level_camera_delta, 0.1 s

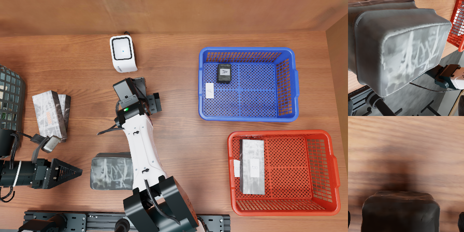R -144 675 147, -6 93 36, 99 0 17, 85. L -304 491 -93, 70 70 -12, 71 -69 14, 85. Camera 699, -4 99 13, 100 4 0

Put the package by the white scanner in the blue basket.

R499498501500500501501 L500500500500500500501
